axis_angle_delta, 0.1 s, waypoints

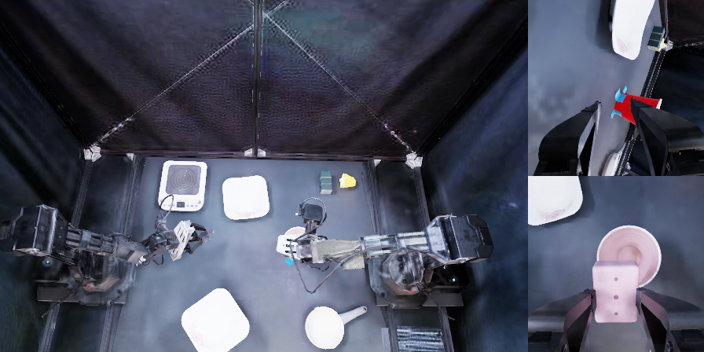R 43 -125 190, 30 8 -95, -11 -99 -12, 35. L 106 143 90, 42 -75 -51, 37 -38 85, 28. Camera -236 5 1243, 43 -3 -90, 1 -100 3

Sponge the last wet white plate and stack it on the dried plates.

right position: 0.0 -0.1 0.1; rotation: -0.50 0.47 -0.72 0.1; gripper: 0.0
left position: 3.2 -1.5 -0.7; rotation: -0.11 0.16 0.98 3.1; gripper: 2.8
